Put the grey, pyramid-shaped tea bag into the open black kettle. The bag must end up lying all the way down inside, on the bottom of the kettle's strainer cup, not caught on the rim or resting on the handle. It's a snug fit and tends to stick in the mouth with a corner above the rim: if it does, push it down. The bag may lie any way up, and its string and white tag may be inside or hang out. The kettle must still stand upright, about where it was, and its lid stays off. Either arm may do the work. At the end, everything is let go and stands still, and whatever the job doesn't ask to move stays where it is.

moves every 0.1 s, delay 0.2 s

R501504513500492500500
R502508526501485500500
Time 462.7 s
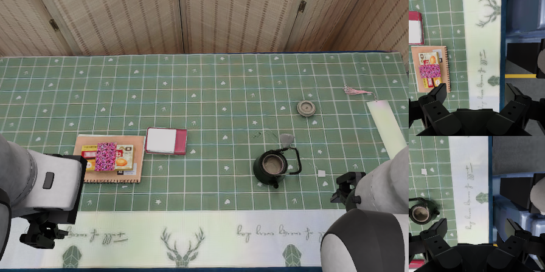C566 R560641266499600494496494400085e556551153 L437637275501600500496500400085e432552157

R502513538500478500500
R503519545499475500500
R504523549497473499500
R504525551496473499500
R504525551496473499500
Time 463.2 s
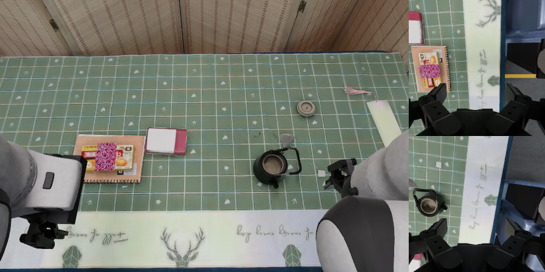C566 R560642275500600498516499401085e557549159 L437637275501600500496500400085e432552157

R504525550497473499500
R505525549498473499500
R505525548498472499500
R505526547498472499500
R505526547498472498500
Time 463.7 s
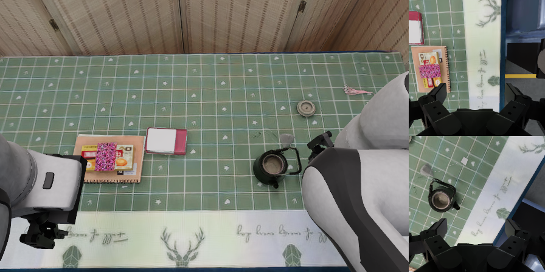C566 R561649289500600498544498410085e559544178 L437637275501600500496500400085e432552157

R505528547499473498500
R505529547499473498500
R505531547499473499500
R505532546498473499500
R504533545498473499500
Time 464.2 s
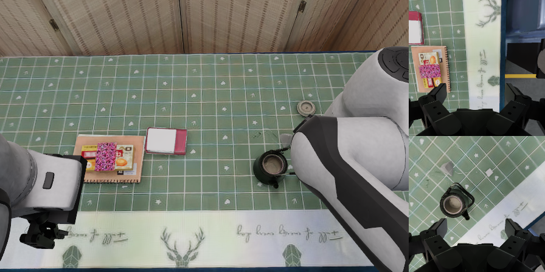C566 R561656305501600499571499429085e559544196 L437637275501600500496500400085e432552157

R503534545499473500500
R502536544499473500500
R501537543499473501500
R501539542499474501500
R501540541499474502500
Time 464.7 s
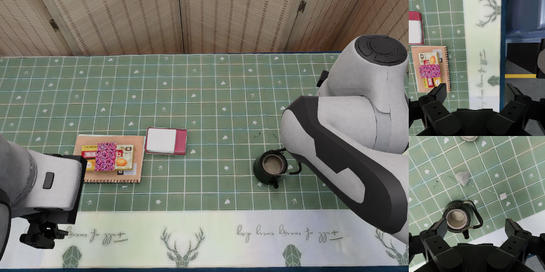C566 R563666320503600500592498460085e558548215 L437637275501600500496500400085e432552157

R500542539498474502500
R500544537498474503500
R499544533499475503500
R498543529499478504500
R497537523499482503500
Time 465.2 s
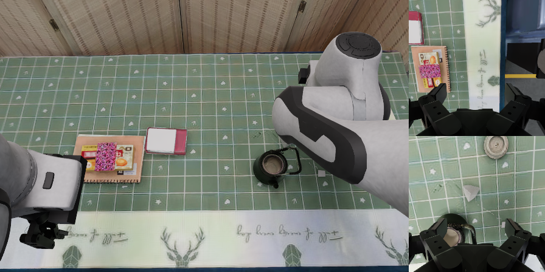C566 R564678332504600500600496493085e558555229 L437637275501600500496500400085e432552157

R497532517499486503500
R496527513499489503500
R496523510500492503500
R496520508500493503500
R497518507500494503500
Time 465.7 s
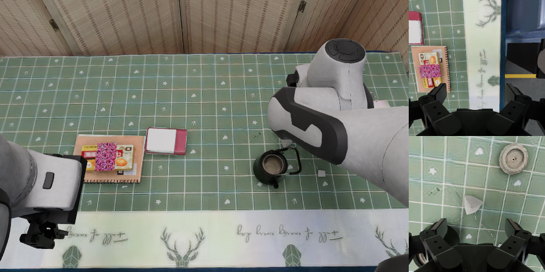C566 R564689338503600500599497513085e559562239 L437637275501600500496500400085e432552157

R497518507500495503500
R497517507500495503500
R497518507500496502500
R497517507499496502500
R497514506499497502500
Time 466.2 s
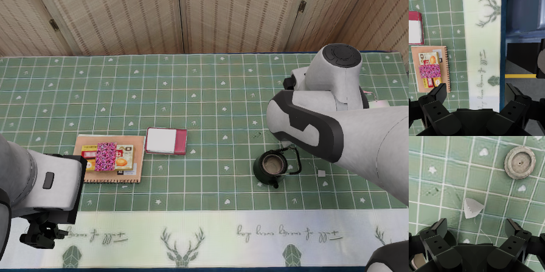C566 R564693339502600500598498519085e559564241 L437637275501600500496500400085e432552157

R497511506500498502500
R498509505
R498508505
R498508504
R498508504
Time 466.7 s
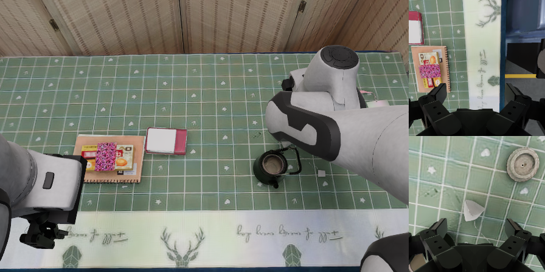C566 R564695339502600500598498520085e559565243 L437637275501600500496500400085e432552157

R498506503
R498504502
R498501501
hold
R499498500
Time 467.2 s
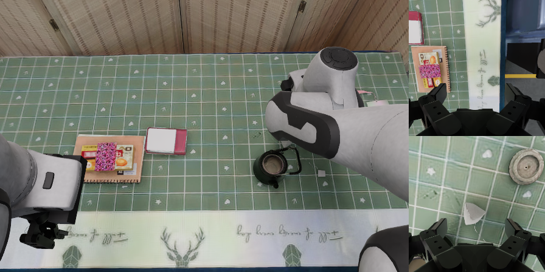C566 R564697340501600500598499522085e560567244 L437637275501600500496500400085e432552157

R500498499
R500498498
R500498498
R500498498
R500498498
R500498498
R500498498
R500508498499501500471
R499516498499503500471
R499522497499504500473
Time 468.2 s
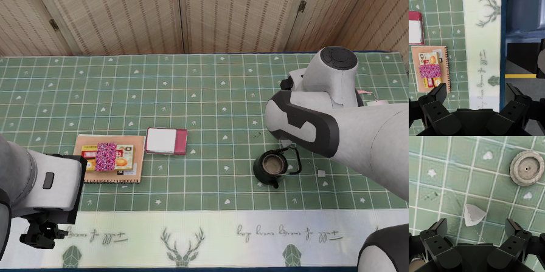C566 R563697341500600500598500521084e560567245 L437637275501600500496500400085e432552157

R499522498500503500488
R500523500500503500500
R500521500500503499500
R500519500500503499500
R500517501500503499500
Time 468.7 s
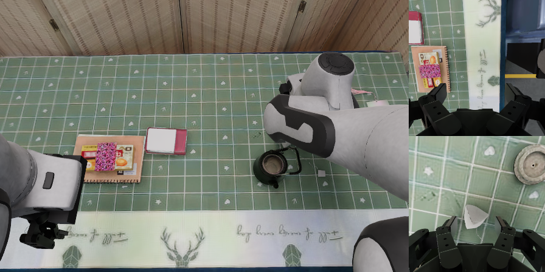C566 R563702340499600500598501521056e560569246 L437637275501600500496500400085e432552157

R500516502501503499500
R500515503501503499500
R500515503501503499500
R500513502500503499500
R500511502500503499500
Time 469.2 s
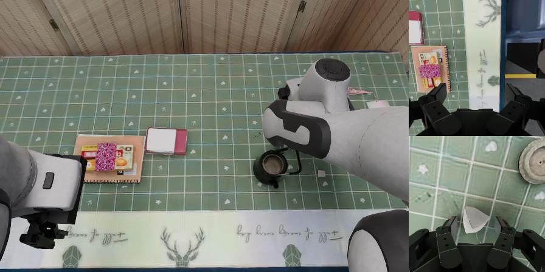C566 R563706340499600500598501520056e560571248 L437637275501600500496500400085e432552157

R500508503500503499500
R500506504501503499500
R500506504501503499500
R500506504501503499500
R500506503
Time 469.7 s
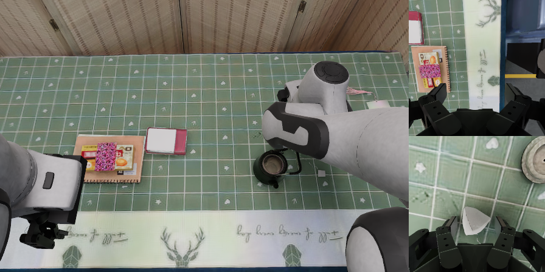C566 R563708339499600499598501520056e560572249 L437637275501600500496500400085e432552157

R500505502
R500503502
hold
hold
R500498501
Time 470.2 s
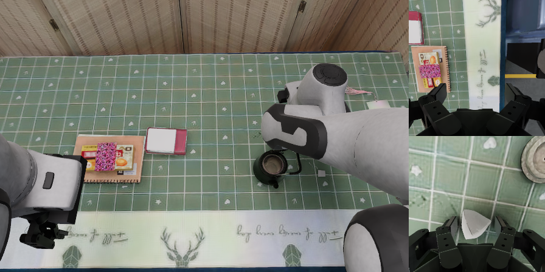C566 R563710340499600500598501517056e560573250 L437637275501600500496500400085e432552157

R501498500
R502499499
R502499498
R502499498
R502499498
R502499498
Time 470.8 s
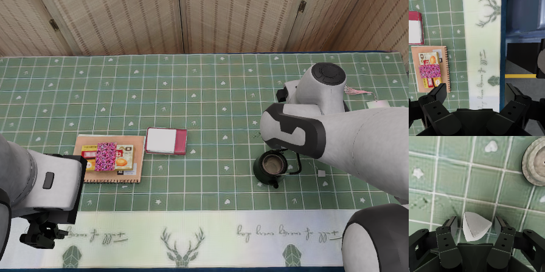C566 R563709341500600500598500518056e560573250 L437637275501600500496500400085e432552157

R502499498499500500473
R502499498499501500473
R501499498499500500474
R501500498499500500490
R501501498499500500493
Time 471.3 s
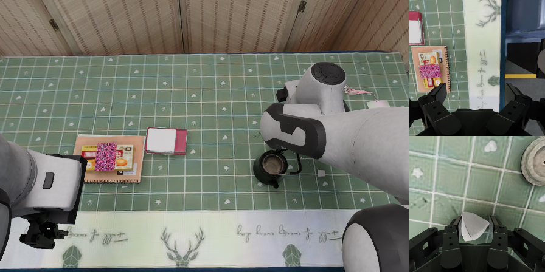C566 R563709341500600500598500518040e560573250 L437637275501600500496500400085e432552157

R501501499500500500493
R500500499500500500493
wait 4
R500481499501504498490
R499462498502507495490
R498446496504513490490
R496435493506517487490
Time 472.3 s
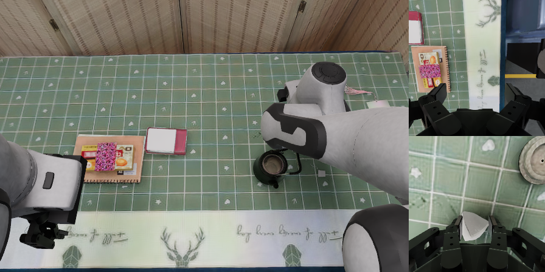C566 R563708340501600500599499516037e559572249 L437637275501600500496500400085e432552157

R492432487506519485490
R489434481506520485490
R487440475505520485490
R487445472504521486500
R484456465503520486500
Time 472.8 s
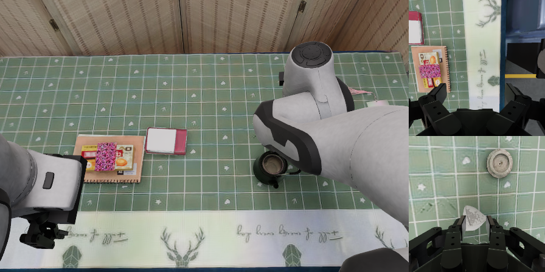C566 R563687340521598504598480493029e552563239 L437637275501600500496500400085e432552157

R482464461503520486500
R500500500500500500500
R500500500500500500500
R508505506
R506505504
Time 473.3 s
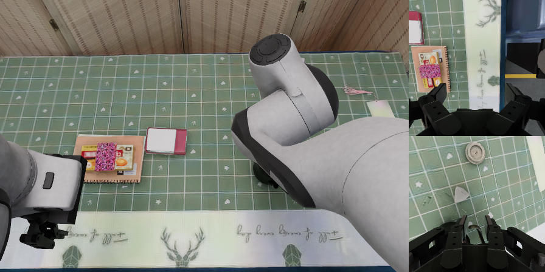C566 R558674333537593502590465474027e548556229 L437637275501600500496500400085e432552157

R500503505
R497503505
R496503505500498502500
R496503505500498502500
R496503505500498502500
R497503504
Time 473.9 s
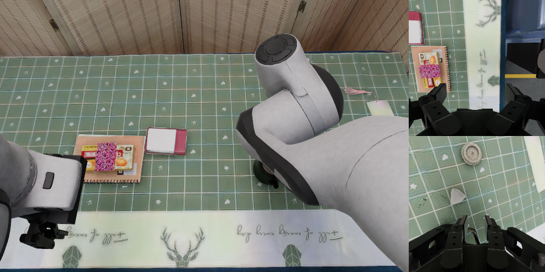C566 R560674333537593501589464473027e548556229 L437637275501600500496500400085e432552157

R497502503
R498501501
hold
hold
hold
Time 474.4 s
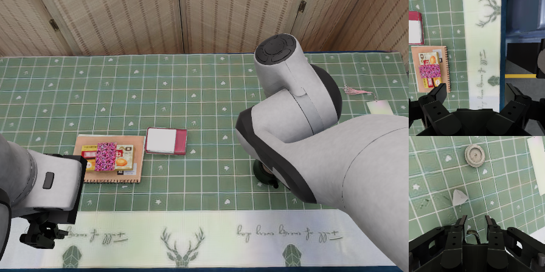C566 R560675334537593502590465475027e548557230 L437637275501600500496500400085e432552157

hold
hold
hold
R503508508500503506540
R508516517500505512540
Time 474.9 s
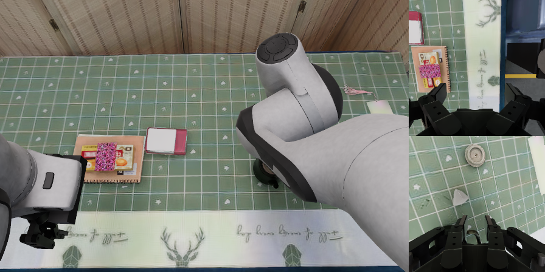C566 R560675334536593502590466474027e548557231 L437637275501600500496500400085e432552157

R513526522500507516540
R517534524501508517540
R513539521501508517533
R507538516500507515521
R502533511500506512508
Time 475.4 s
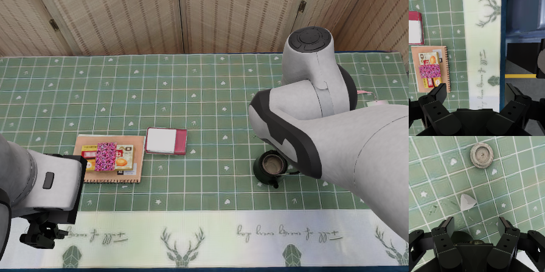C566 R562681339518598500593483467071e551560236 L437637275501600500496500400085e432552157

R498526508500504509500
R496519506501503506500
R496514504501502505500
R496511503500501504500
R498510503500501503500
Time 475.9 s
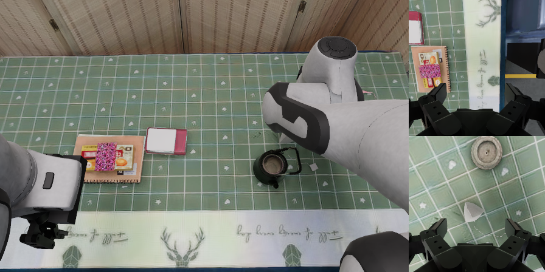C566 R564693342504600499592496461085e555566243 L437637275501600500496500400085e432552157

R499510503
R499510503500501502500
R499510503500501502500
R499508502
R500505502
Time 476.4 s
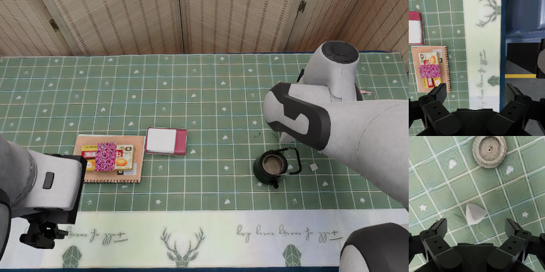C566 R564696342500600499591500459085e556567245 L437637275501600500496500400085e432552157

R499503502
R499501502
R498500502
R499501502
R499501501
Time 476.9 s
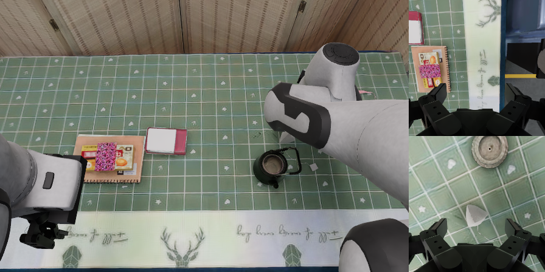C566 R564698342499600499591501458085e557568246 L437637275501600500496500400085e432552157

hold
hold
hold
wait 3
R500509499500499500471
R500518498500499500471
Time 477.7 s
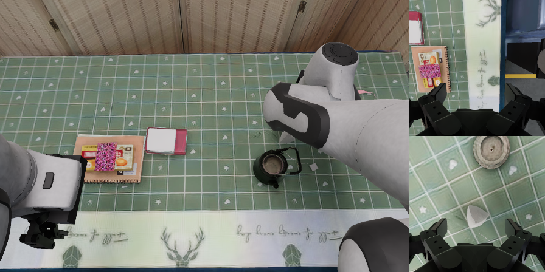C566 R563698343498600499591501459085e557569246 L437637275501600500496500400085e432552157

R500524497500500500473
R500520497500500500488
R500518497
R500514498
R500511499
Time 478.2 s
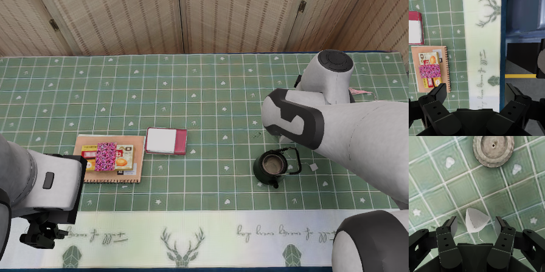C566 R563704342499600499591501459056e557571248 L437637275501600500496500400085e432552157

R500510499
R500509500
R500509500
R500510500
R500508500
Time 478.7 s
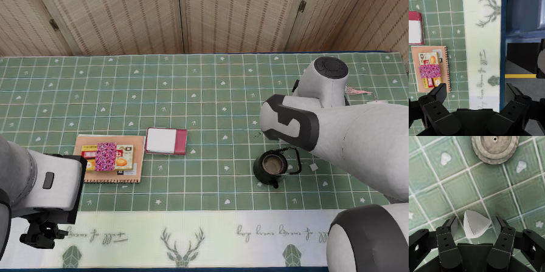C566 R563708342499600499591500459056e556573250 L437637275501600500496500400085e432552157

R500505501
R500502501
hold
hold
hold
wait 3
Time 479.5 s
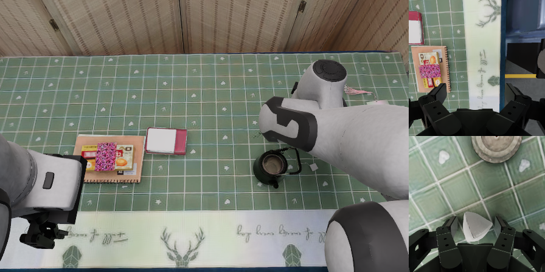C566 R563710342499600499591501459056e557574251 L437637275501600500496500400085e432552157

hold
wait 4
R500502500500500501473
R500502500500500501473
R500502500500500501475
R500504499500500500490
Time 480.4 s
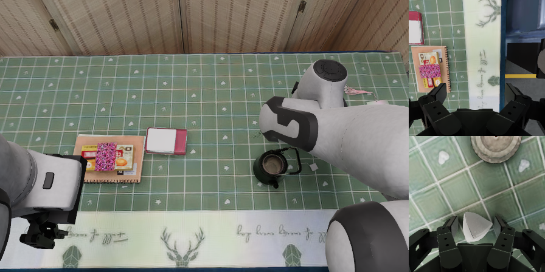C566 R563710342499600499591501459055e557574251 L437637275501600500496500400085e432552157

R500506497499500500494
R500506497499500500494
R500506497499500500494
R500506497
R500506497
R500506497
R500506497
R500506497
R500506497
R500506497
R500506497
R500506497
R500506497
R500506497
R500506497
R500506497
R500506497
R500506497
R500506497
R500506497
R500500498
R499494500
R499494500
R499494500
R499494500
R499494500
R499495500
R500495500
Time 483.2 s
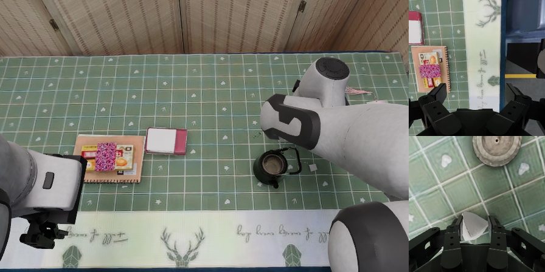C566 R563709343498600500591502459035e557574251 L437637275501600500496500400085e432552157

R500496499
R501496499
R501497499
R501497499
R501497499
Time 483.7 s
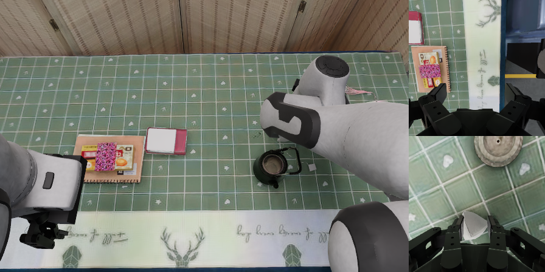C566 R563708343497600499591502459033e557574251 L437637275501600500496500400085e432552157

R501497499
R501497499
R501497499
R501498499
R501499498
R501500498
R501500498
R501500498
R501500498
R500500498
R500500498
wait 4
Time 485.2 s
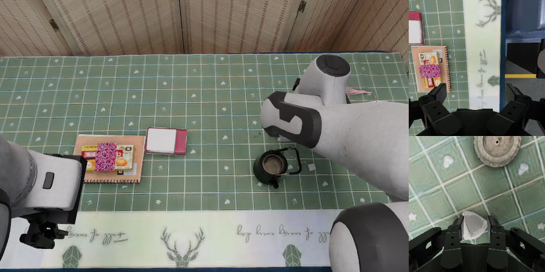C566 R563708343497600499591502459033e557574251 L437637275501600500496500400085e432552157

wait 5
R500504501
R499507502
R499509502
R499508503501500499514
R499508504501500499514
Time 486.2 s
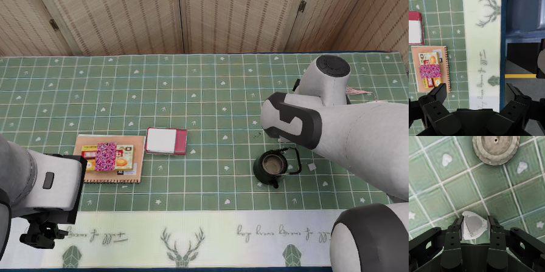C566 R563708342498600499591502459033e557573250 L437637275501600500496500400085e432552157

R499507505501500500514
R499507505
R499507505
R499507505
R499507504
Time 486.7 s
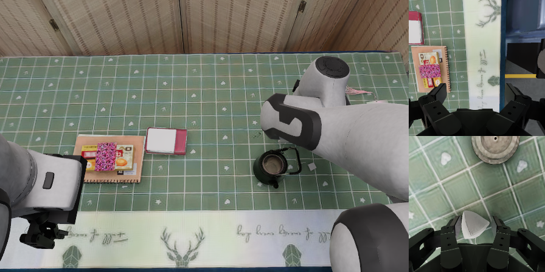C566 R563708342498600499591501459047e557573250 L437637275501600500496500400085e432552157

R499506504
R499504504
R499501504
R499500504
R499502504
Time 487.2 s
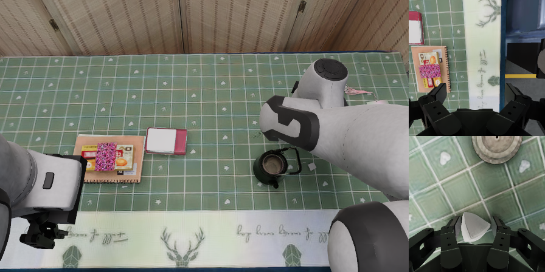C566 R563710342498600499591501459047e557574251 L437637275501600500496500400085e432552157

R500503504
R500504503
R500506503
R500506502
R500506502
R500506502
R500506502
R500506502
R500506503
R500506502
R500506502
R500506502
R500506502
R500506502
R500506503
R500506502
R500507502
R500508502
R500508502
R500508502
R500508502
R500508503
R500508502
R500508502
R500508502
R500508503
R500508502
R500508502
R500508503
R500508502
R500508502
R500506503
R500504503
R500504502500500500491
R500504502500500500491
R500504503500500500491
R497505503
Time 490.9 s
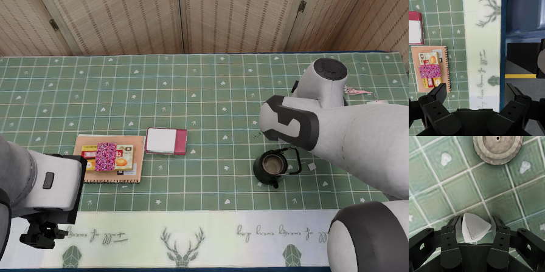C566 R563709343498600500591501459046e557574251 L437637275501600500496500400085e432552157

R497505503
R497505503
R497505503
R497505503
R497505503
R497505503
R497505503
R497505503
R497505503
R497505503
R497505503
R497505503
R497505503
R497505503
R497505503
R497505503
R497505502
R497505503
R497505502
R497505503500499500495
R497505502500499500495
R497506503500499500495
R497506502
R497506502
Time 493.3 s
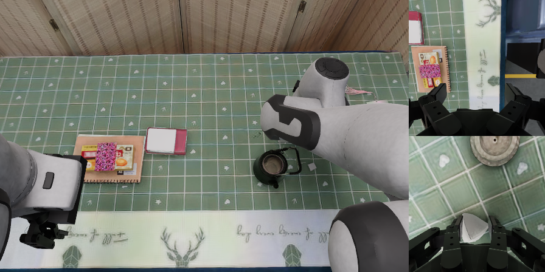C566 R564709343498600499591501458036e557574251 L437637275501600500496500400085e432552157

R497506502
R497506502
R497506502
R497506502
R497506502
R497506502
R497506502
R497506502
R497506502
R497506502
R497506502
R497506502
R497506502
R497506502
R497506502
R497506502
R497506502
R497506502
R497502502
R497498502
R497494502
R497491502
R498491501
R499492499
R500492498
R501493498
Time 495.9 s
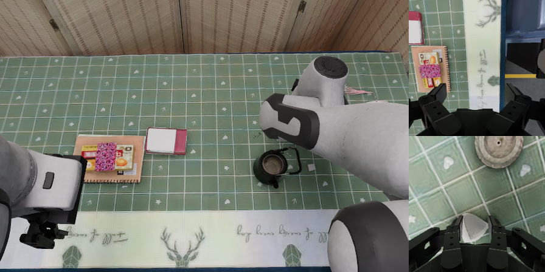C566 R563709344498600500591502459036e557574251 L437637275501600500496500400085e432552157

R500493497
R500493497
R500493497
R500493497
R501494497
R501494497
R501495497
R501497497
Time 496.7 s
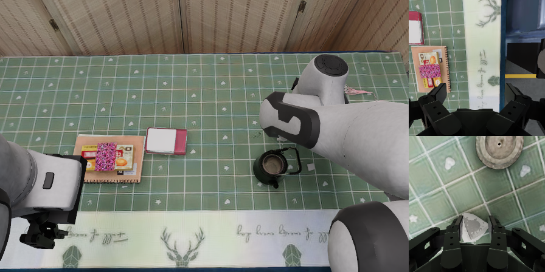C566 R563708344498600500591502459036e557574251 L437637275501600500496500400085e432552157

R501499497
R501501497
R501502497
R501502497
R501501498
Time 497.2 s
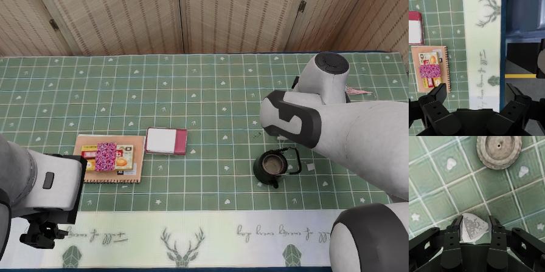C566 R563707344498600499591501459036e557573250 L437637275501600500496500400085e432552157

hold
hold
hold
hold
hold
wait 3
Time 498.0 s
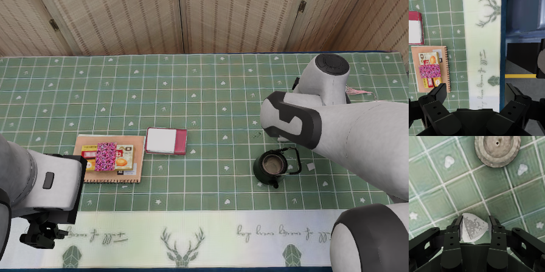C566 R563707343498600499591501459036e557573250 L437637275501600500496500400085e432552157

R500481499500500497490
R500462499499501494490
R498445495498502488490
R495434490497502484490
R490432483497502482490
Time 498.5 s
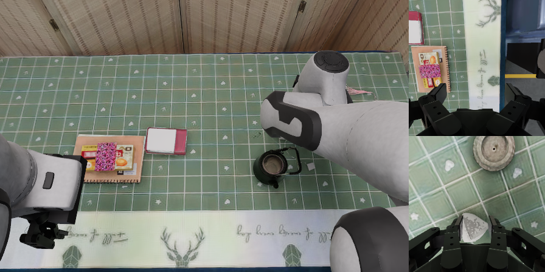C566 R564704344501600500591499460036e557572249 L437637275501600500496500400085e432552157

R487436476497502481490
R484448465497502481490
R482458457496503481490
R480479452496503482490
R480494454497502484490
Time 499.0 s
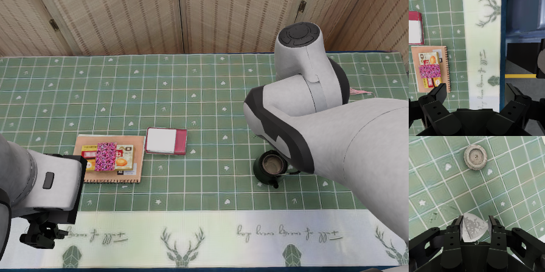C566 R561680340525597498588477458036e549561237 L437637275501600500496500400085e432552157

R483504459497502486490
R491507472498501491490
R495509480498501494490
R499509486498501496490
R500509488499502496490
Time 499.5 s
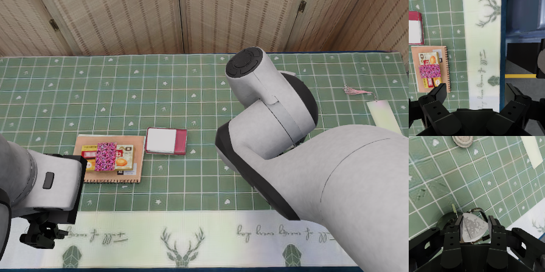C566 R553676324544589495580458457036e545556228 L437637275501600500496500400085e432552157

R498508489499501496490
R497508491499501497490
R496507492
R496507494499501497490
R497507495
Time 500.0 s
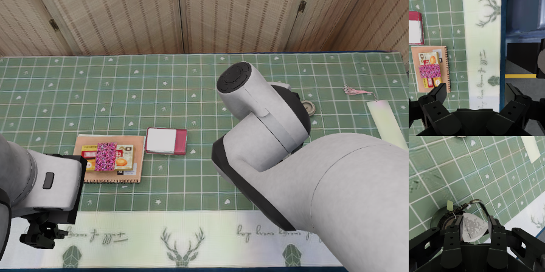C566 R552679319548588494578454457036e544556227 L437637275501600500496500400085e432552157

R496507495
R497506497
R498505499
R499503501
R500503502
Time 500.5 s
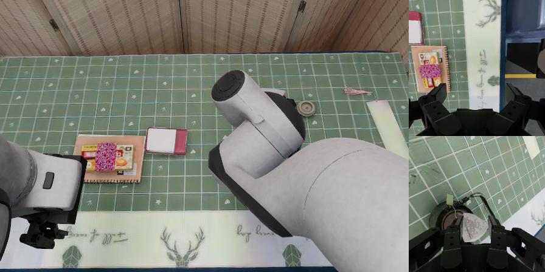C566 R551681316549587493577453457036e543556227 L437637275501600500496500400085e432552157

R500503502
R500503502
R500502502
R499502503
R499501503
R499500504
R499499504
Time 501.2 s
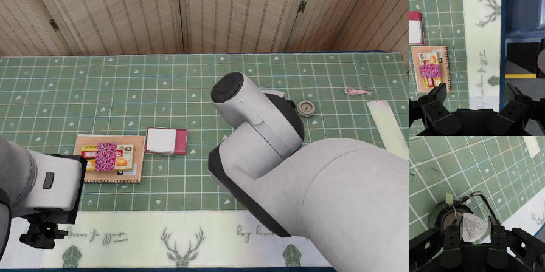C566 R551682316550587493577452457035e543556227 L437637275501600500496500400085e432552157

R499499503
hold
hold
hold
hold
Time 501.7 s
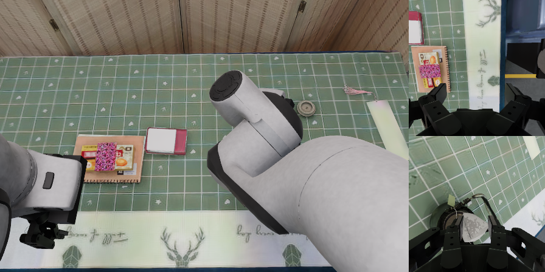C566 R551682317550586493577452457035e542556228 L437637275501600500496500400085e432552157

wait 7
R500505499
R499511499
R499516499
R499520499
R498521500
R499520501
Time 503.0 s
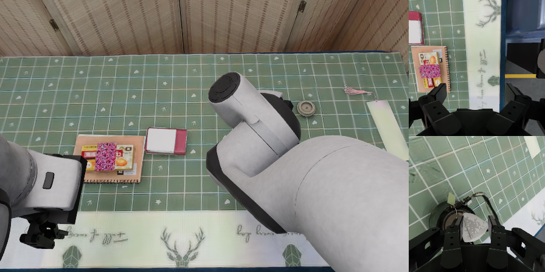C566 R551684316551586492576451457035e542557229 L437637275501600500496500400085e432552157

R499517501
R499514500
R499511499
R498509497
R498507496
